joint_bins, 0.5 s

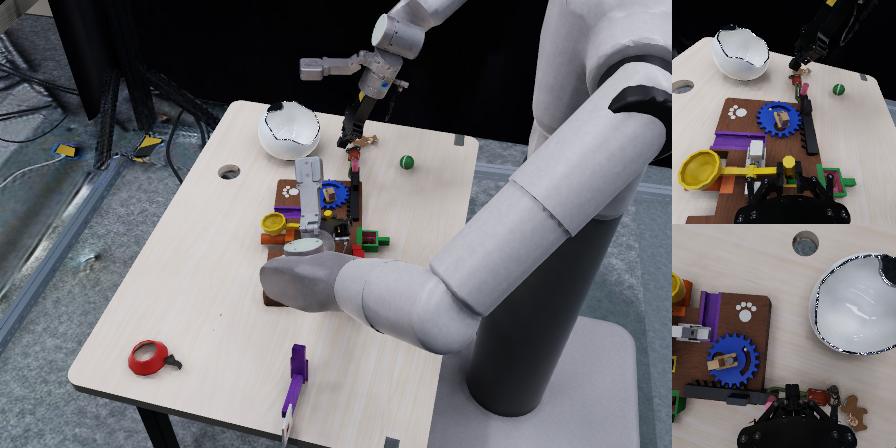R joints 47 52 -83 -99 96 33 -35, 413 -202 93, 37 16 -91, 31 -95 -4, 0. L joints -43 36 87 -67 -50 -6 -37, 390 7 75, 10 -87 -48, -96 -20 17, 14. Camera 167 853 984, 17 -67 -72, -97 -24 0

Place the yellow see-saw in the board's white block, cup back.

128 128 128 128 128 128 128 0 129 129 128 127 128 127 128 0
